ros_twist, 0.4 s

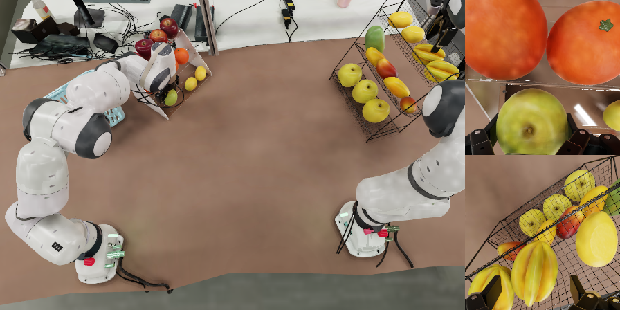R 515 -777 440, -8 -7 -99, 94 -34 -5, 84. L 637 239 92, 12 17 -98, 78 -63 -1, 79. Camera -160 -21 1158, 40 -2 -92, -9 -100 -2

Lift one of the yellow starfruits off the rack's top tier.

right_twist: {linear: {x: -0.007, y: -0.001, z: -0.068}, angular: {x: 0.00, y: 0.00, z: 0.01}}
right_gripper: {position: 0.084}
left_twist: {linear: {x: 0.009, y: 0.013, z: -0.060}, angular: {x: 0.00, y: 0.00, z: 0.00}}
left_gripper: {position: 0.039}
